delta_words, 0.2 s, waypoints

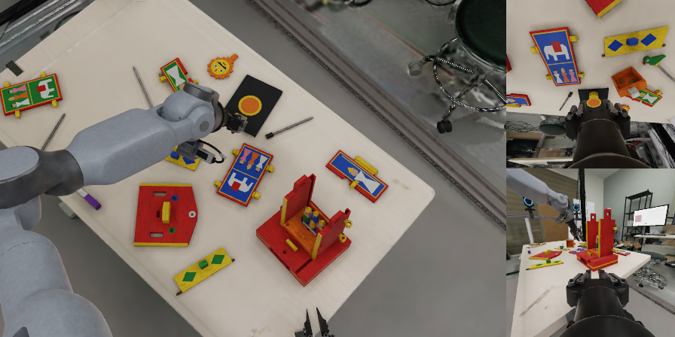R 121 1291 272, -14 21 97, 99 1 14, 20. L -42 1275 721, 26 85 47, -87 0 49, 47. Camera 1335, 0 91 42, 100 0 0

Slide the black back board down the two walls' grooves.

R up 1 tipaway 0 close 1 L left 2 down 3 near 3 tipaway 0 open 1
